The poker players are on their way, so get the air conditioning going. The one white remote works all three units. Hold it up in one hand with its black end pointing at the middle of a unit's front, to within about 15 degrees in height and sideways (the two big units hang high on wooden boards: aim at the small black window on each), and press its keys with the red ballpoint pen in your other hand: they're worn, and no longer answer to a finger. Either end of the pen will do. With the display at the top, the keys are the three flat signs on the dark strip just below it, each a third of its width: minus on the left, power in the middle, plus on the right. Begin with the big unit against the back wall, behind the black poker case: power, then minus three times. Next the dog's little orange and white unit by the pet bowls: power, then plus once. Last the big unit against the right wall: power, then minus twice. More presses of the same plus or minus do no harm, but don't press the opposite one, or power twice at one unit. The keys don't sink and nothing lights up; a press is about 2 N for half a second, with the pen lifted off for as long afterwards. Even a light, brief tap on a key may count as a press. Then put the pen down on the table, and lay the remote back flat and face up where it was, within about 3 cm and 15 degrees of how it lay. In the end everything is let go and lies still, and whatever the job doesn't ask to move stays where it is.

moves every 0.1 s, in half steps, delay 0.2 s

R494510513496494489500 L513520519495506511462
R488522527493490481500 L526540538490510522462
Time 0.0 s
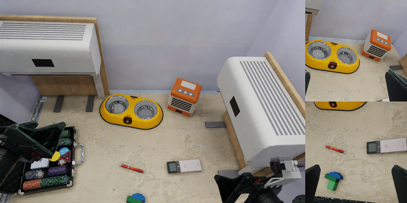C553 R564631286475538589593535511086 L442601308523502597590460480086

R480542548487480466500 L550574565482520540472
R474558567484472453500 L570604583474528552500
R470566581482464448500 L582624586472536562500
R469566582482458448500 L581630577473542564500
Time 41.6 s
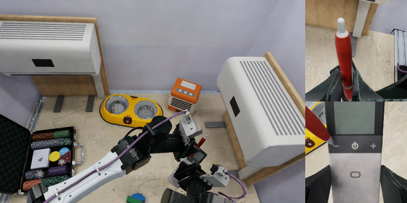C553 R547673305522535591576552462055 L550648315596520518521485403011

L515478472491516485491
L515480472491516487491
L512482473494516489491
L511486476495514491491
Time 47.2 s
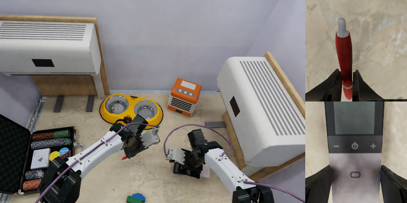C553 R561725320474597501513502599055 L491720332525596511536501407011

R447516520501462555490 L461568440483524538491
R451512506501476547490 L464554453485514528491
R453508501500486538490 L467542463486508520491
R456502495499492530490 L466534469488502517491
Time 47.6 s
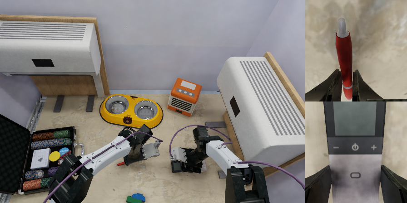C553 R559730325460591494493503600055 L489729326511599505525503403011

R460502491498496528490 L469530471490502513491
R462500487495498526490 L473526472489500510491
R463500485495500526490 L477524474489500510491
R464500482493500525524 L480520476490500508526
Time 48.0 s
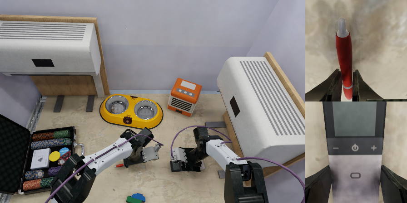C553 R558731327458591495489500599055 L487731325508600505523503403011

R464498482493500525524 L480520476490500508526
R465498480491500524523 L480520476490500508524
R463498479491500524500 L481518478490500508500
R466500478491500524500 L484514482492500507500
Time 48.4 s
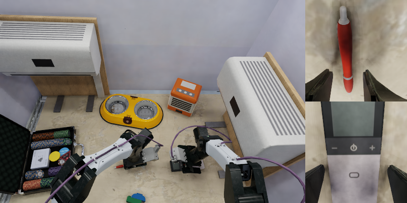C553 R558731327457590496489499599077 L487731325507600504523502403035

R470498480493502521500 L489506486494500504500
R476498485494502517500 L492500490
R481480493496502514500 L496482494
R487464499498502510500 L499466497
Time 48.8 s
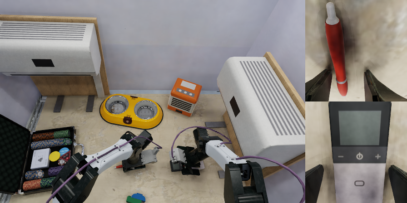C553 R556731325452588493489501599078 L485734323504600501523500403036

R494436499 L508436502503500488500
R498408505 L521408507508500473500
R497400512 L531392514512500464500
R498406510506500501500 L537380519516498457500
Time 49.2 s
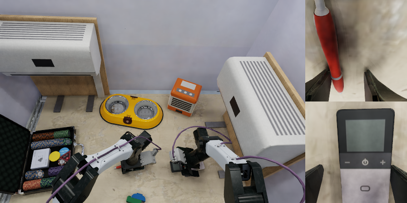C553 R554729323449585490489505599078 L483734321502600498523497403036

R499434502 L529404518512498464500
R500458496 L520438514507498475500
R501472498 L516462509505500485500
R500472504 L514472508504500486500
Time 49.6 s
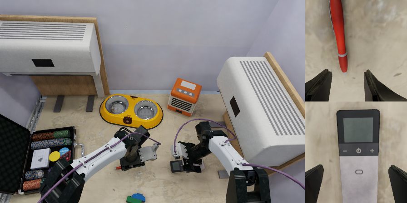C553 R554720324448585490489505599078 L486721322515599502523499403036

R498474508508500502500 L513472510503500488500
R499474511508500502500 L513472510503498488500
R499474513508500502500 L511472509505498489500
R499480511506500501500 L510472511507498490500
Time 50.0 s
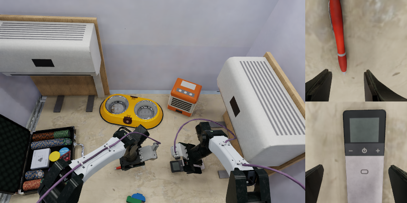C553 R554719323448585490489506599078 L487721321516599501522497403036

R499490506 L510474511506500492500
L508480510505500494500
L506492507
hold
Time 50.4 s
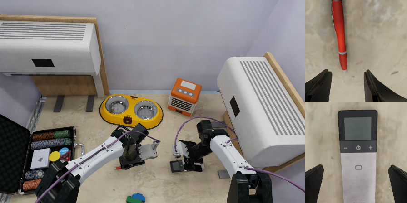C553 R554716325448585492489502599078 L488718323521598503523498403036

L498506499
L498506499
L498506499
L498506499
L498506499
L498506499
L498506499
L498506499
L498506499
L498506499
L498506499
L498506499
L498506499
L498506499
L498506499
L498506499
L498506499
L498506499
hold
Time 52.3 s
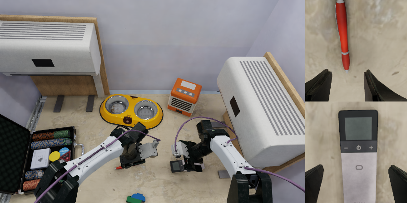C553 R554716325448585492489502599078 L488717323521598503523499403036

done
